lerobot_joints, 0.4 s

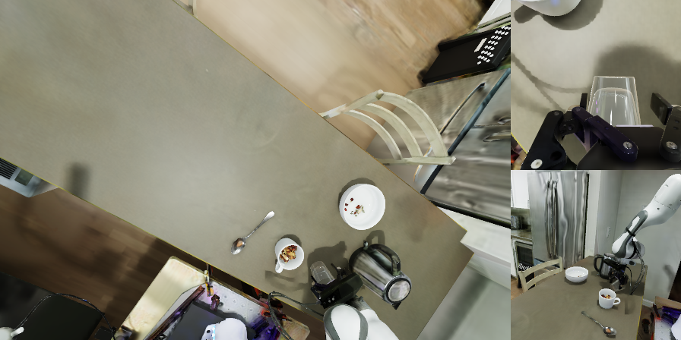R joints 1 5 -21 -151 26 155 76, 398 -142 30, 6 14 -99, 88 -48 -2, 83. Camera 576 465 771, -1 -24 -97, 57 -80 19
{"j1.pos": 1.1, "j2.pos": 5.3, "j3.pos": -21.3, "j4.pos": -151.1, "j5.pos": 25.8, "j6.pos": 154.7, "j7.pos": 75.8, "grip.pos": 94}

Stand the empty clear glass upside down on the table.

{"j1.pos": 8.4, "j2.pos": 4.8, "j3.pos": -23.6, "j4.pos": -150.4, "j5.pos": -17.9, "j6.pos": 151.1, "j7.pos": 121.2, "grip.pos": 94}
